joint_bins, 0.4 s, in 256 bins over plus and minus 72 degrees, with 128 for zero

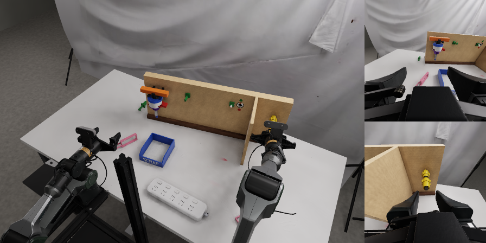R joints -14 106 -66 -47 -13 41, 526 -233 191, 88 22 -42, 25 -97 0, 41. L joints 11 0 0 0 16 -4, 178 333 192, 97 17 -18, 19 -98 9, 100. Camera -314 -331 1018, 60 38 -70, 53 -85 0

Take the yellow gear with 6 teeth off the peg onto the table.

129 140 114 126 130 131 102 128 128 128 128 128 128 255
